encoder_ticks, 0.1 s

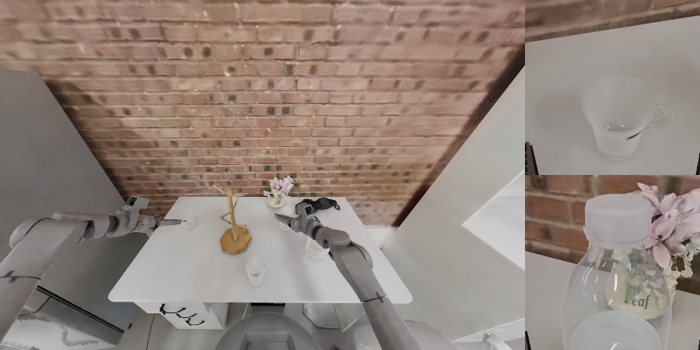R joints -63 -8 -5 -113 -1 -33 18, 608 -108 125, 83 36 -42, 40 -92 0, 119. L joints 64 44 -27 -105 -18 54 -42, 539 477 155, 68 -19 -71, -27 -96 0, 116. Base. Camera 51 26 721, 84 -1 -54, -1 -100 0
1333,1953,1989,764,2038,1673,2254,119,2782,2544,1736,850,1844,2667,1571,116,0,0,2048

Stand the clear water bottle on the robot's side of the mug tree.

1333,1953,1989,764,2038,1673,2254,116,2782,2544,1736,850,1844,2667,1571,118,0,0,2048
